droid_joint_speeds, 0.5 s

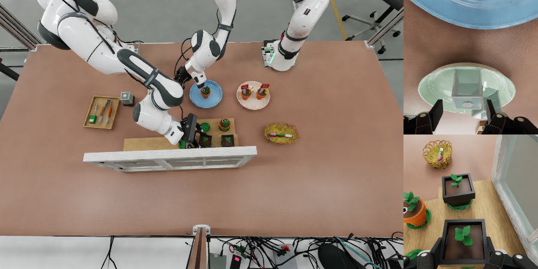R joints 10 45 36 -99 41 166 -88, 568 21 122, 10 71 -70, 99 -15 -1, 61. L joints 53 -55 -121 -113 -117 138 -85, 212 -153 79, 1 -64 -76, 100 1 0, 64. Camera 823 26 935, -33 -2 -94, 0 100 -2

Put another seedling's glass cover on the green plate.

[-0.01, 0.00, 0.01, -0.01, 0.00, 0.01, 0.01, 0.03, 0.00, 0.00, 0.00, 0.00, 0.00, 0.00, 0.00, 0.28]
